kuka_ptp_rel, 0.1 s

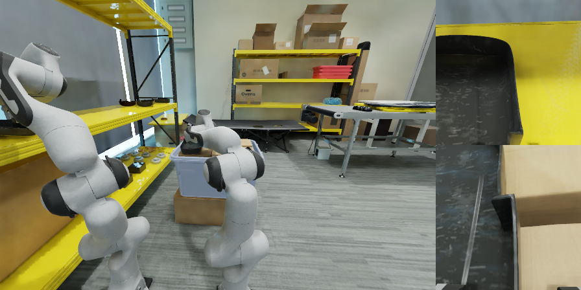R joints 17 -7 6 -104 -5 130 72, 576 -14 574, 53 14 -84, 1 -99 -16, 49. L joints 35 -32 15 -83 35 90 19, 83 625 861, -1 70 -71, 100 -1 -3, 44. Camera -520 -225 943, 94 9 -32, 10 -100 0

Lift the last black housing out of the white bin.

R: PTP_REL {A1 -0.02, A2 0.12, A3 0.00, A4 -0.03, A5 -0.01, A6 0.16, A7 -0.01}
R: GRIP(50.7)
L: PTP_REL {A1 0.02, A2 0.22, A3 -0.29, A4 0.74, A5 0.13, A6 -0.59, A7 0.04}
L: GRIP(43.3)
